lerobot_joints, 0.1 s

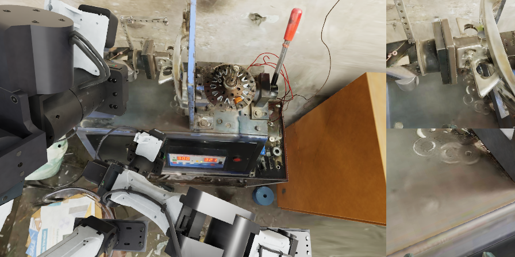R joints 71 128 89 -54 58 96, 267 105 50, 79 -30 -53, -38 -92 -4, 33. L joints -21 76 102 -70 -8 -8, 311 138 367, 72 -13 -68, -17 -99 1, 0. Camera 117 -1 710, 28 1 -96, 5 -100 0
{"right_j1.pos": 71.1, "right_j2.pos": 128.2, "right_j3.pos": 89.4, "right_j4.pos": -54.0, "right_j5.pos": 57.8, "right_j6.pos": 95.9, "right_grip.pos": 34, "left_j1.pos": -20.7, "left_j2.pos": 76.0, "left_j3.pos": 102.2, "left_j4.pos": -69.7, "left_j5.pos": -7.8, "left_j6.pos": -7.8, "left_grip.pos": 0}

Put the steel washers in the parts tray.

{"right_j1.pos": 67.3, "right_j2.pos": 136.4, "right_j3.pos": 101.6, "right_j4.pos": -65.2, "right_j5.pos": 63.6, "right_j6.pos": 100.2, "right_grip.pos": 34, "left_j1.pos": -20.7, "left_j2.pos": 76.0, "left_j3.pos": 102.2, "left_j4.pos": -69.7, "left_j5.pos": -7.8, "left_j6.pos": -7.8, "left_grip.pos": 0}
